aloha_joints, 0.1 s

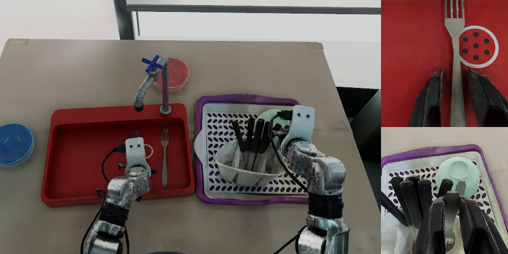R joints -69 -62 14 27 83 69 -26, 421 -282 203, 78 -9 -62, -15 -99 -4, 14. L joints -56 9 -8 32 -46 52 44, 430 94 19, 68 10 -73, 14 -99 0, 24. Camera 12 2 885, 52 -6 -85, -3 -100 6
[-0.981, 0.165, -0.145, 0.567, -0.800, 0.915, 0.771, 0.30, -1.201, -1.074, 0.250, 0.476, 1.448, 1.213, -0.454, 0.17]

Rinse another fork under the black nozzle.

[-0.968, 0.165, -0.157, 0.562, -0.795, 0.911, 0.763, 0.00, -1.287, -1.014, 0.335, 0.616, 1.365, 1.226, -0.403, 0.47]
